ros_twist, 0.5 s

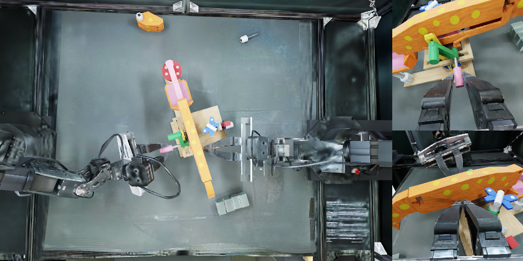R 2 -61 168, 0 97 -25, 100 -1 -3, 0. L -3 48 133, 30 -80 -52, -95 -22 -21, 12. Camera 10 10 846, 5 -6 -100, 1 -100 6

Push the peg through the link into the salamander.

right_twist: {linear: {x: 0.000, y: 0.000, z: 0.000}, angular: {x: 0.00, y: 0.00, z: 0.00}}
right_gripper: {position: 0.000}
left_twist: {linear: {x: -0.012, y: -0.002, z: 0.011}, angular: {x: 0.00, y: 0.00, z: 0.00}}
left_gripper: {position: 0.000}
